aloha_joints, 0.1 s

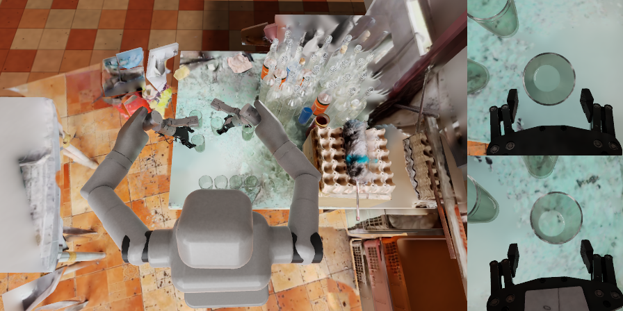R joints 59 16 -63 -61 24 49 39, 565 14 140, 25 48 -84, 89 -46 0, 68. L joints -58 43 68 -73 -20 24 -63, 496 159 136, 10 -54 -84, -98 -18 0, 69. Camera -19 -21 1282, 35 -1 -94, 0 -100 2
[-1.015, 0.749, 1.189, -1.270, -0.344, 0.421, -1.103, 0.99, 1.032, 0.271, -1.100, -1.057, 0.416, 0.859, 0.677, 0.98]

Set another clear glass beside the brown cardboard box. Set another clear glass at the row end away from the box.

[-1.015, 0.748, 1.189, -1.268, -0.344, 0.421, -1.103, 1.00, 1.057, 0.195, -1.096, -0.933, 0.412, 0.836, 0.661, 1.00]
